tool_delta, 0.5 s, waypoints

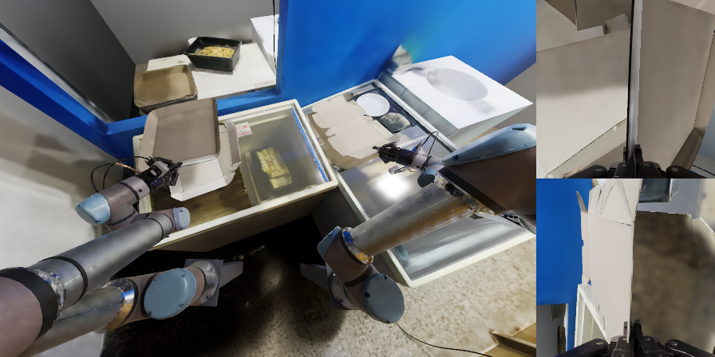R 582 667 526, -59 39 71, 24 92 -30, 2. L -395 549 355, 26 51 82, -18 -81 56, 3. Camera 749, -1 89 46, 100 1 0

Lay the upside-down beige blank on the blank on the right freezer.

R499507500500500501498 L500500500500500500497
